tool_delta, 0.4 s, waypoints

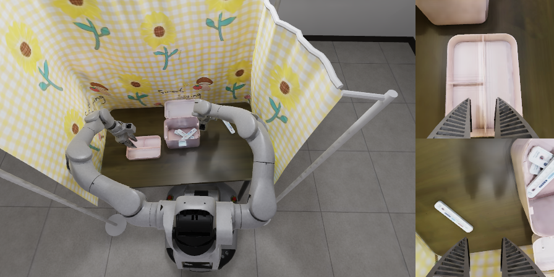R 26 1262 813, 18 89 42, -97 8 25, 53. L -450 1340 672, 26 97 2, 7 0 -100, 40. Camera 1425, 0 88 47, 100 -1 0

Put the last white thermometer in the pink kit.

R477411608480501461501 L500500500500500500501
